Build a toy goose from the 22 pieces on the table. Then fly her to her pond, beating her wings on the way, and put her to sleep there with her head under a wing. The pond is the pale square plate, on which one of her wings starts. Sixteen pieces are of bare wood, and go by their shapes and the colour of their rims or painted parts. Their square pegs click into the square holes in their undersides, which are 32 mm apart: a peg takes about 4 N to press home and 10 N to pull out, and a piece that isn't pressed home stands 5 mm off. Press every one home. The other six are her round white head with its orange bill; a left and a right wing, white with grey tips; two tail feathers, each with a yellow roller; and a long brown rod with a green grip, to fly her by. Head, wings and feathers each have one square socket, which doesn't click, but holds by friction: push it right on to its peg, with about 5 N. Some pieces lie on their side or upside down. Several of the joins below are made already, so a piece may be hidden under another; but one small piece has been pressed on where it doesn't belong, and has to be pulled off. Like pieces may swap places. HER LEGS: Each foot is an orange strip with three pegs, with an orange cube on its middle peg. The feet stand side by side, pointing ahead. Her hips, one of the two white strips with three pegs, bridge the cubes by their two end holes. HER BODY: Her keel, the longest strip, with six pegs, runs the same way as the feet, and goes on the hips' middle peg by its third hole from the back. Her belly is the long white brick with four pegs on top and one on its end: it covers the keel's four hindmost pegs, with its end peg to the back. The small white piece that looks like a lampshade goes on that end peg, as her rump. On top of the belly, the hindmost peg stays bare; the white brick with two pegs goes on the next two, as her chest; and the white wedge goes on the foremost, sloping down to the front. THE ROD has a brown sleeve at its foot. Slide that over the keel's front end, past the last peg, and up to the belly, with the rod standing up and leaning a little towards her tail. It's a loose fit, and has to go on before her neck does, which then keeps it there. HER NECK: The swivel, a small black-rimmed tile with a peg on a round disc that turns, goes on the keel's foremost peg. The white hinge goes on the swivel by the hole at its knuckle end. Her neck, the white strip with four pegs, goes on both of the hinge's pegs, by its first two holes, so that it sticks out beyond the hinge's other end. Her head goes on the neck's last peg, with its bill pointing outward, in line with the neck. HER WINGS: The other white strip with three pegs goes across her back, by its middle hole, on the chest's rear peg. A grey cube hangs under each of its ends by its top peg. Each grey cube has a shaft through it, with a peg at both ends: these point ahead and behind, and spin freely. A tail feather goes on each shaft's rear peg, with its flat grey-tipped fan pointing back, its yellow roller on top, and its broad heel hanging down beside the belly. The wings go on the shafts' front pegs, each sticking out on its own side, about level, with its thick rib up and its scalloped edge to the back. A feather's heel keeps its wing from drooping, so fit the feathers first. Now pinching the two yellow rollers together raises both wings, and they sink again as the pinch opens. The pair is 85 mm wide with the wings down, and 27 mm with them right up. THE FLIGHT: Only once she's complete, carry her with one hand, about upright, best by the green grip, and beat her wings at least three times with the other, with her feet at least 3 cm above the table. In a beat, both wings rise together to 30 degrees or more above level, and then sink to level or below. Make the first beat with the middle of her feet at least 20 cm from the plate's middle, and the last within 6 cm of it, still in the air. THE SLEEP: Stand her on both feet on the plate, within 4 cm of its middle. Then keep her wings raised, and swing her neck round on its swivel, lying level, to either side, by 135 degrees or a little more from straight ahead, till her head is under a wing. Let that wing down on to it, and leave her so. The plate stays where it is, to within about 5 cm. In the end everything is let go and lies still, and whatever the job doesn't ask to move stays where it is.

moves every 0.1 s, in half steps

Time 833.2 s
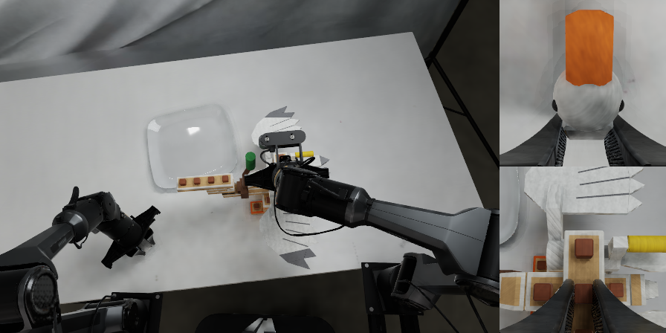C566 R506667317498587549600499505013 L424705283514598485558504581026

L503494526504444498490
L503494526504444500490
L503494525504446500490
L503492525504444500490
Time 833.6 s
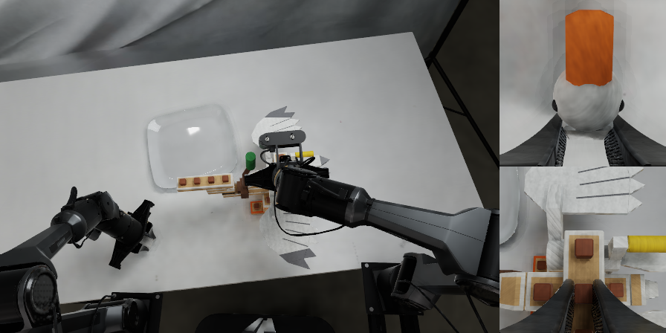C566 R506667317498587549600499505013 L424705285516598490534504594026

L504492523504444498490
L504494521504444498490
L504494521504446498490
L504494521504446498490
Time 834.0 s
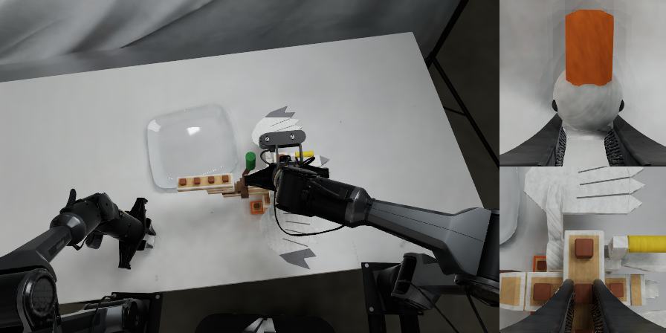C566 R506667317498587549600499505013 L426705286518598495508504600026

L504494521504446498490
L504494521504446498490
L504494521504446498490
L504492521504444498490
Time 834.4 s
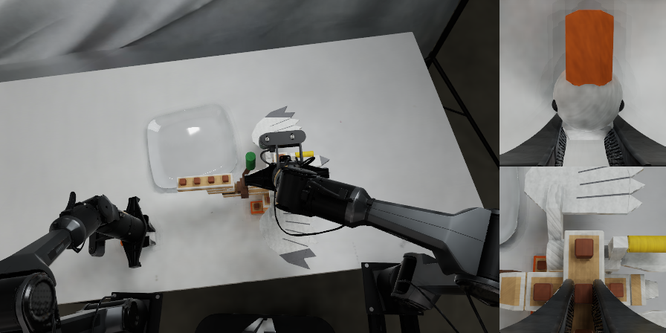C566 R506667317498587549600499505013 L427705288519598500481503598026

L504492521502446498490
L504494521502446498490
L504494521502446500490
L504494519504446500490
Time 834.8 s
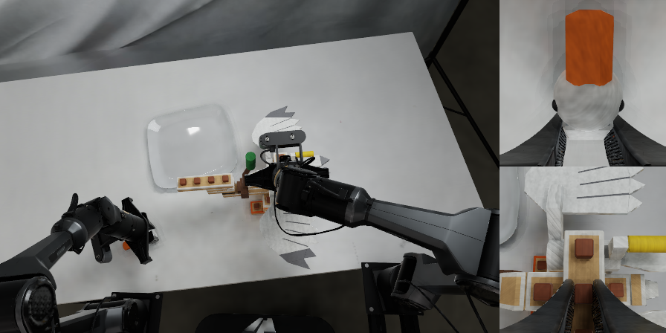C566 R506667317498587549600499505013 L428705290518598505455503589026

L504496517504462498490
L501498512504480498490
L499500510504492498490
L501502508
